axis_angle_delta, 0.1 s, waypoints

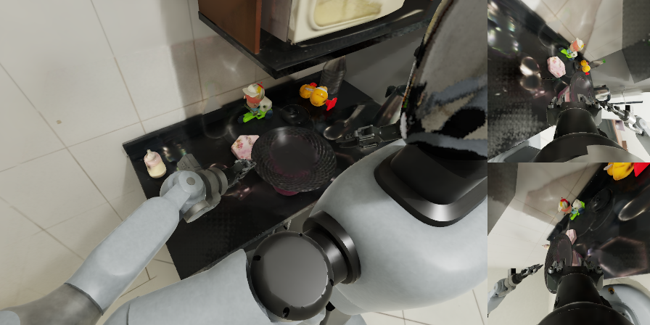R 290 -277 189, 60 59 -54, -11 -61 -79, 42. L 357 48 192, 32 -78 -54, -15 -60 79, 40. Camera -54 318 811, 55 -33 -77, -52 -86 0

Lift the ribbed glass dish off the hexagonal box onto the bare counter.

right position: -0.2 0.1 -0.1; rotation: -0.11 0.16 0.98 0.3; gripper: 4.1
left position: -0.2 -0.1 -0.1; rotation: 0.32 0.42 -0.85 0.2; gripper: 4.0
